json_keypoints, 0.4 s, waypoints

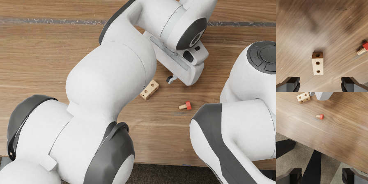R 365 -209 265, -8 -3 -100, 38 -92 0, 56. L 567 -69 92, -37 32 -87, -71 -70 5, 57. Camera 152 -1 1013, 36 0 -93, 0 -100 0
{"right": {"points": [374.7, -205.2, 384.6, 350.4, -173.6, 265.3, 379.3, -243.7, 264.9]}, "left": {"points": [610.8, -107.7, 197.1, 539.1, -96.0, 94.2, 593.9, -42.4, 90.7]}}

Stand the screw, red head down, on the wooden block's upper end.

{"right": {"points": [374.4, -205.3, 384.6, 350.3, -173.8, 265.2, 379.0, -243.8, 264.9]}, "left": {"points": [616.9, -105.3, 189.2, 547.5, -90.1, 85.3, 600.9, -35.7, 85.5]}}
